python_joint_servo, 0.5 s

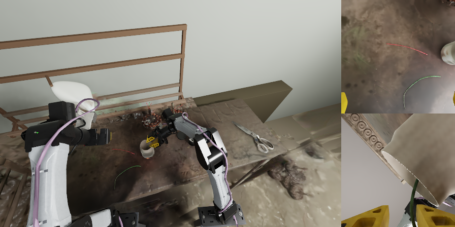R joints 26 126 100 -52 -65 50, 338 85 132, -33 85 -41, -46 -52 -72, 23. L joints 12 78 98 -82 6 11, 281 295 308, 49 1 -87, 0 -100 -1, 94. Camera -44 -8 817, 65 -4 -76, -7 -100 0
right.servo_j([0.458, 2.205, 1.738, -0.901, -1.137, 0.880])
right.gripper.move(0.023)
left.servo_j([0.215, 1.358, 1.719, -1.434, 0.097, 0.188])
left.gripper.move(0.094)

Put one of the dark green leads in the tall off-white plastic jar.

right.servo_j([0.458, 2.194, 1.733, -0.899, -1.141, 0.879])
